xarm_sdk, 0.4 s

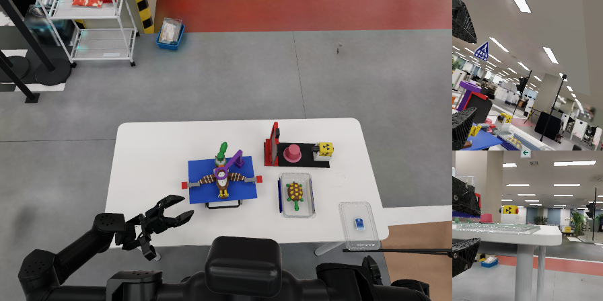R 149 -530 11, 99 10 -4, -3 -5 -100, 33. L 331 149 229, 40 -90 17, -28 -30 -91, 85. Camera 1 41 1280, 45 -2 -89, -3 -100 1
right.set_servo_cartesian([149.2, -530.2, 10.5, -92.0, -2.5, -84.2])
right.set_gripper_position(296)
left.set_servo_cartesian([330.6, 148.5, 229.4, -79.3, -21.8, -160.2])
left.set_gripper_position(761)

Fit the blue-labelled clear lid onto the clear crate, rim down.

right.set_servo_cartesian([147.2, -545.8, 5.8, -89.9, -0.1, -85.9])
right.set_gripper_position(303)
left.set_servo_cartesian([330.6, 148.5, 229.4, -79.3, -21.8, -160.3])
left.set_gripper_position(758)
